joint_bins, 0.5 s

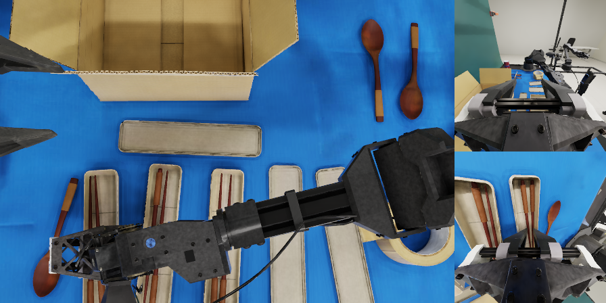R joints 14 63 -57 -4 59 -78, -151 194 24, -4 44 -90, -5 89 44, 10. L joints -1 -53 68 -2 -14 -1, -3 180 298, -1 -100 -1, -100 1 3, 61. Camera -135 12 681, 21 -2 -98, 1 -100 2

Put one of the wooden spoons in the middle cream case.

125 65 218 128 107 126 90 128 128 128 128 128 128 255
